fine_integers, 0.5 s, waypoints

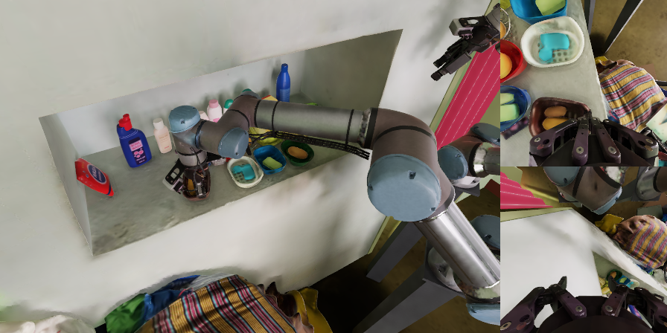R 264 -149 322, 47 -1 -88, 2 100 1, 88. L 786 428 39, -1 0 -100, -68 74 0, 2. Camera 393 834 757, 32 -60 -73, -88 -47 0
26415,-14871,32176,340,26512,0,8754,78553,42800,3865,11375,-29237,-54,232

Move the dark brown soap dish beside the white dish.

26416,-14871,32179,340,26511,0,8760,76537,39972,4523,13470,-28392,-33,0
